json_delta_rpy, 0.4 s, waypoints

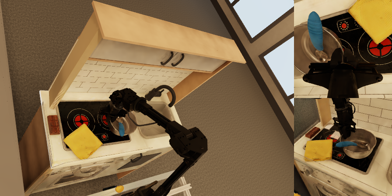R 315 20 71, -5 -17 -98, 26 95 -18, 6. Camera 1 500 790, 37 -65 -67, -32 -76 56

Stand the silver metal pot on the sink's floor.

{"arm": {"position": {"x": -13.7, "y": -158.8, "z": -7.5}, "rotation": {"roll": 0.6, "pitch": -0.2, "yaw": -9.2}, "grip": 0.00}}
